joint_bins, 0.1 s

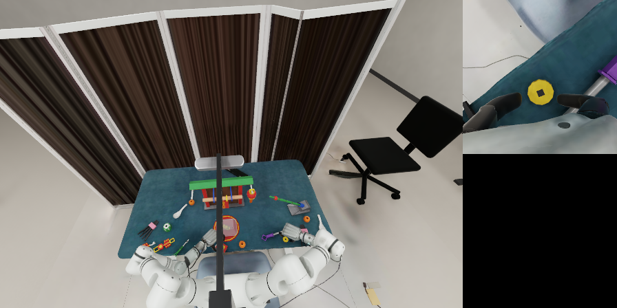R joints 24 -82 -25 -42 -110 81 9, 272 -359 31, -11 9 -99, 62 79 0, 41, tips 1 99 117, -9 131 138, -14 82 80, -29 82 69, -48 84 66. L joints -35 -96 0 -92 77 51 26, 263 66 38, -32 -51 -80, 84 -54 0, 58, tips -2 86 122, 13 135 140, 14 82 76, 29 81 63, 47 85 58. Camera -106 -20 1255, 69 -2 -73, -7 -100 -4

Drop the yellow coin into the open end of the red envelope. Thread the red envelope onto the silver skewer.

126 124 128 134 128 128 130 127 128 128 128 128 128 128 128 128 128 128 128 128 128 128 128 129 124 129 134 130 128 126 155 128 128 128 128 128 128 128 128 128 128 128 128 128 128 128
